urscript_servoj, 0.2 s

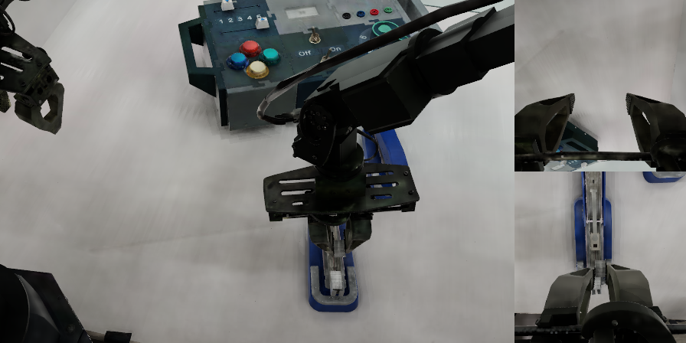R joints 54 19 29 -3 49 51, 186 -25 58, -5 -14 -99, 10 -99 13, 11. L joints 15 -17 50 -8 47 40, 253 338 163, 18 -5 -98, 33 94 2, 68. Camera -104 37 567, 60 7 -80, 11 -99 0
servoj([0.9500, 0.3373, 0.5076, -0.0499, 0.8584, 0.8857]) # right
rq_move(214) # right
servoj([0.2652, -0.2889, 0.8733, -0.1455, 0.8287, 0.6904]) # left
rq_move(0) # left

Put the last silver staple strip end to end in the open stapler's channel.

servoj([0.9509, 0.3501, 0.5091, -0.0512, 0.8510, 0.8857]) # right
rq_move(236) # right
